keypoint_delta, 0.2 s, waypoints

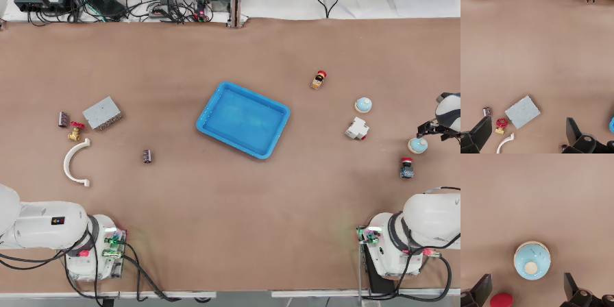R 757 961 415, 0 100 0, 99 0 -11, 84. L -487 599 684, 2 100 9, 100 -2 3, 84. Camera 1045, 0 94 35, 100 0 0

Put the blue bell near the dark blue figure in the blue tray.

R500516500500501499500500499
